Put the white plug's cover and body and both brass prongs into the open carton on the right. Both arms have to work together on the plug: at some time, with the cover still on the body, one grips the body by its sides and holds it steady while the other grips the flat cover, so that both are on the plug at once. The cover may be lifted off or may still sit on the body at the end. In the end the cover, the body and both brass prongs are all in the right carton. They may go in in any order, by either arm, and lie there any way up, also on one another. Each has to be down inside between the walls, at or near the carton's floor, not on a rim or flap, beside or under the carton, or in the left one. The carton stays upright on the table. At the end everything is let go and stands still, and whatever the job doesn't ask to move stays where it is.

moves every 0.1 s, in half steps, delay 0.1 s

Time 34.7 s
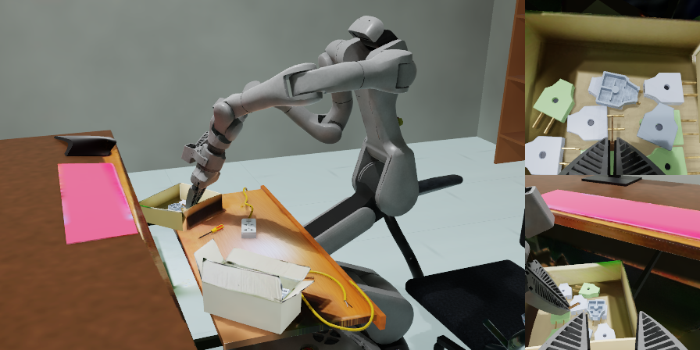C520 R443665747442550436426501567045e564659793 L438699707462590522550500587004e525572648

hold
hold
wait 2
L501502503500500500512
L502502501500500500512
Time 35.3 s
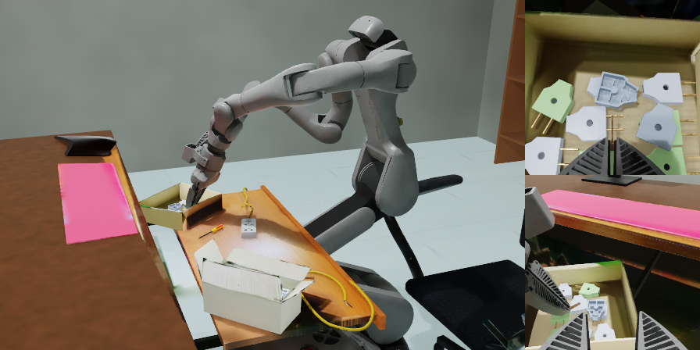C520 R443665747442550436426501567045e564659793 L439699708462590522550500587006e525572648

L500500500500500500507
hold
hold
hold
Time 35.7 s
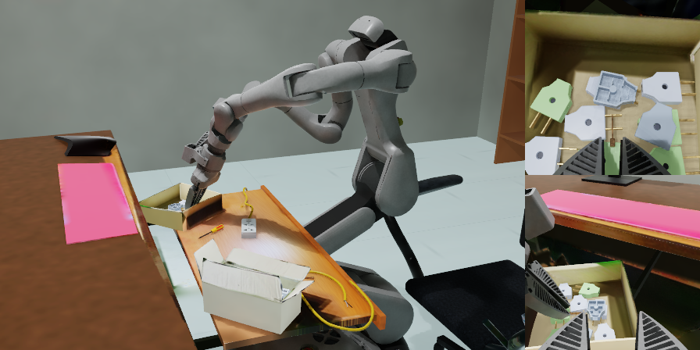C520 R443665747442550436426501567045e564659793 L439699708462590522550500587015e525571648

L501486498
L503470497499498497500
L513434492498494493500
L520406486496492492500
L534406464496490492500
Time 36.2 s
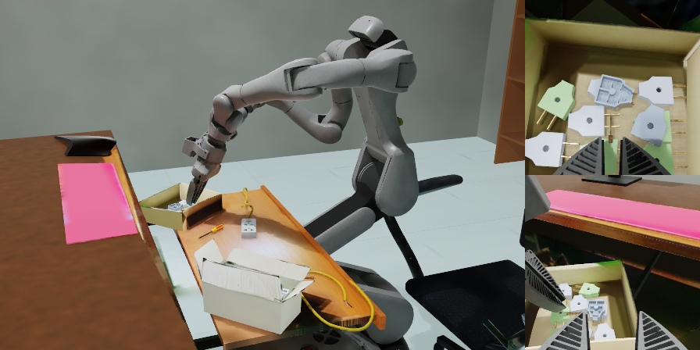C520 R443665747442550436426501567045e564659793 L441690707464591521547499588015e526567646

L548420443495490490500e532456446
L569452416495488490500e544476425
L585486399496488488500
L592498393498488489500
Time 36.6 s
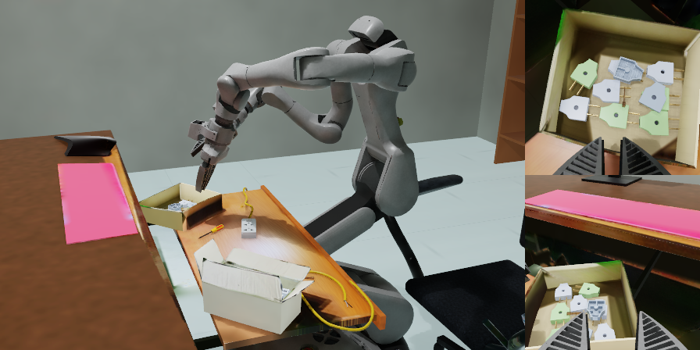C520 R443665747442550436426501567045e564659793 L452678695469594516540498592015e533559635

L590498392498488489500
L592502393498488489500
L589504396497488490500e577514424
L592506397497488490500e580522427
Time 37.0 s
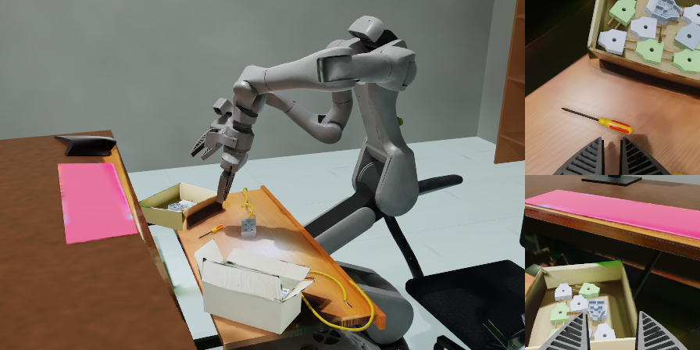C520 R443665747442550436426501567045e564659793 L469678674474596511532498595015e546557620

L601518398498488487500
L600518400498488487500
L596514399496488488500
L594512398495488490500
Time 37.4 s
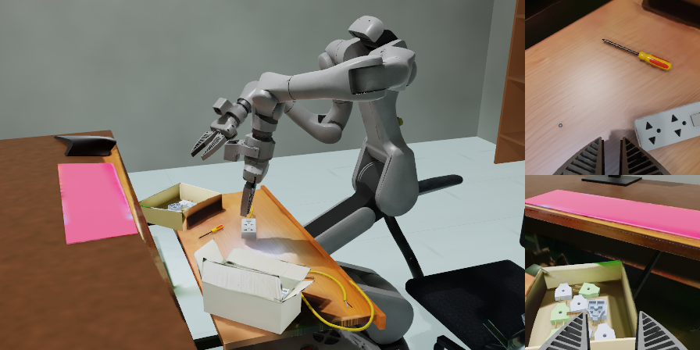C520 R443665747442550436426501567045e564659793 L488681654481598508524497597015e562560608

L592512399497488490500
L594512400498488489500
L596514401498488489500
L595516402498488489500
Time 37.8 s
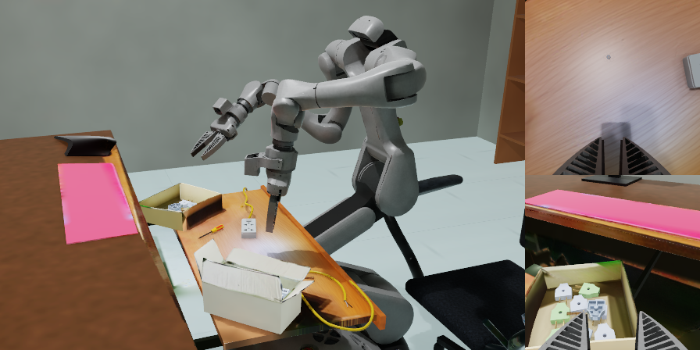C520 R443665747442550436426501567045e564659793 L507684634488599503516498599015e579563601

L596520405498488489500
L590534411498488489500
L585550418500488489500
L571552439500490489500
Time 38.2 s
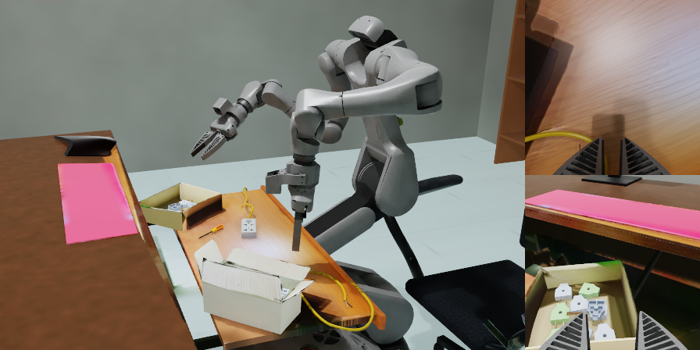C520 R443665747442550436426501567045e564659793 L524690614495600500508500600015e593566599

L559550455501492492500
L539536474500494494500
L526524486501496496500
L511512493
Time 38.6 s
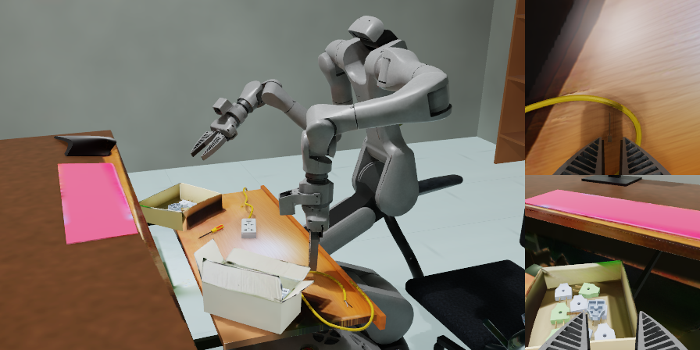C520 R443665747442550436426501567045e564659793 L533698605499600499503501600015e597569599

L504504499
hold
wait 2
L496506501
L493514502
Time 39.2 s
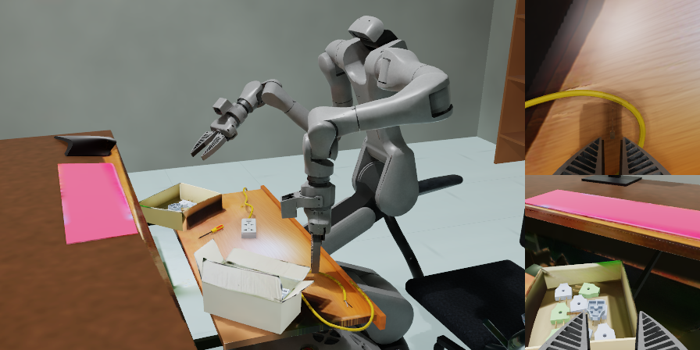C520 R443665747442550436426501567045e564659793 L534700605500600500503500600015e598570599

L494516500
L497516501
L497514501
L499514502
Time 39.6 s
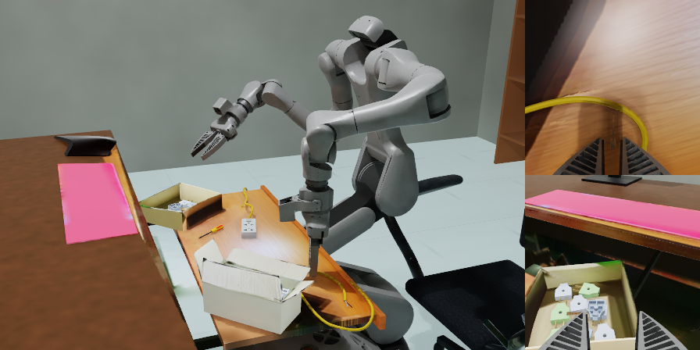C520 R443665747442550436426501567045e564659793 L533702605499600500502500600015e596570599

L499510502
L501510503e485490501
L500510500e485488501
L500500500500500500500
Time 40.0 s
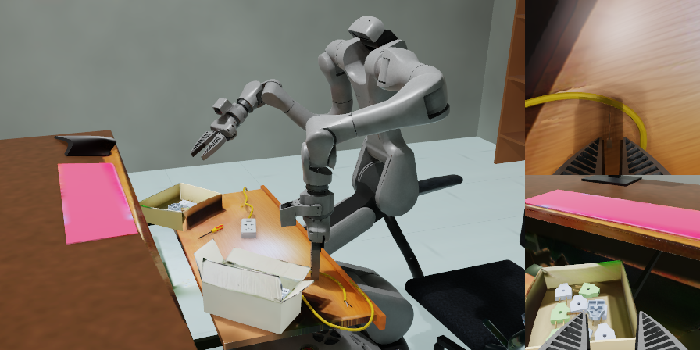C520 R443665747442550436426501567045e564659793 L534705605501600500502500600015e595571599

L500500500
L511498504
L504492501
L502494501
